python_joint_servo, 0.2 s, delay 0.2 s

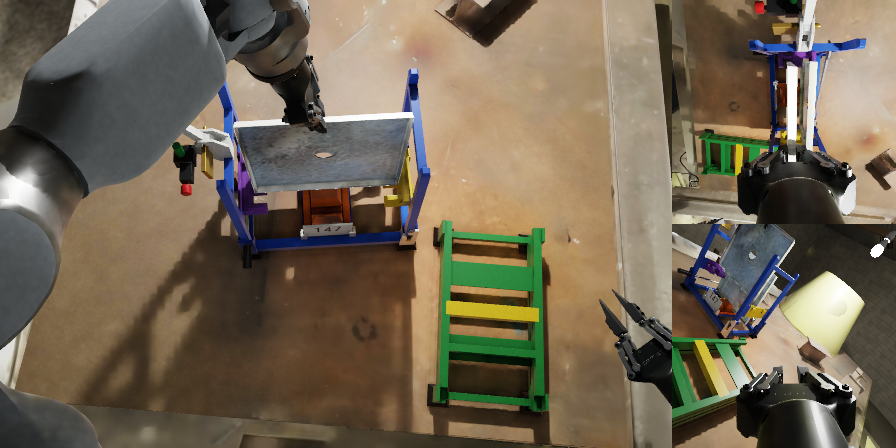R joints -96 -30 -12 120 21 39 49, 387 -330 221, 83 48 -28, 54 -57 62, 21. L joints -71 -71 124 -75 96 -23 -63, 557 110 376, 4 -25 -97, 99 15 1, 12. Camera 156 56 1149, 32 3 -95, 8 -100 0
right.servo_j([-1.668, -0.518, -0.214, 2.090, 0.365, 0.683, 0.849])
right.gripper.move(0.021)
left.servo_j([-1.248, -1.246, 2.171, -1.317, 1.682, -0.408, -1.108])
left.gripper.move(0.012)

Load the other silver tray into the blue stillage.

left.servo_j([-1.237, -1.235, 2.174, -1.341, 1.678, -0.409, -1.070])
left.gripper.move(0.000)
